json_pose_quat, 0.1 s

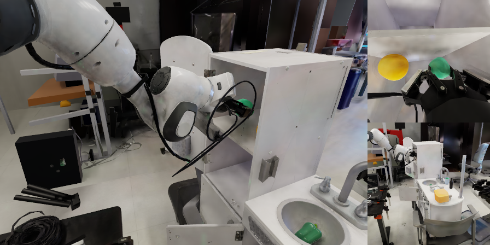R 774 276 474, 86 32 -41, -29 95 13, 54. Camera 404 -304 733, 24 87 -43, 96 -27 0
{"arm": {"position": [0.774, 0.276, 0.474], "rotation": [0.528, -0.091, 0.834, 0.134], "gripper": 0.054}}

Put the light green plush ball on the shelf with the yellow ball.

{"arm": {"position": [0.795, 0.282, 0.463], "rotation": [0.523, -0.084, 0.835, 0.145], "gripper": 0.014}}
